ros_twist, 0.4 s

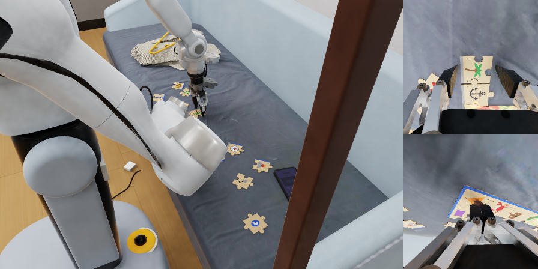R 397 84 11, 42 22 -88, -47 88 0, 0. L 508 348 12, 5 0 -100, 4 -100 0, 62. Camera 81 -682 823, 30 70 -64, 92 -40 -1

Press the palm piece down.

right_twist: {linear: {x: 0.000, y: 0.000, z: 0.000}, angular: {x: 0.00, y: 0.00, z: 0.00}}
right_gripper: {position: 0.000}
left_twist: {linear: {x: -0.023, y: -0.003, z: 0.011}, angular: {x: -0.01, y: 0.00, z: -0.01}}
left_gripper: {position: 0.018}
